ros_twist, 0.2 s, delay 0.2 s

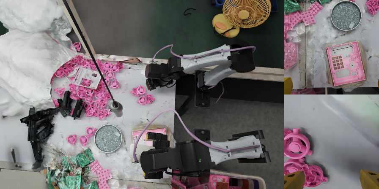R 252 -144 67, 27 0 -96, -86 -46 -24, 62. L 275 203 310, 46 -1 -89, 1 -100 2, 94. Camera 295 203 1088, 2 -27 -96, -100 -8 0

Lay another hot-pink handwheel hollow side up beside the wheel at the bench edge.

right_twist: {linear: {x: 0.031, y: 0.069, z: 0.020}, angular: {x: -0.22, y: -0.26, z: 0.55}}
right_gripper: {position: 0.079}
left_twist: {linear: {x: 0.000, y: 0.000, z: 0.000}, angular: {x: 0.00, y: 0.00, z: 0.00}}
left_gripper: {position: 0.094}
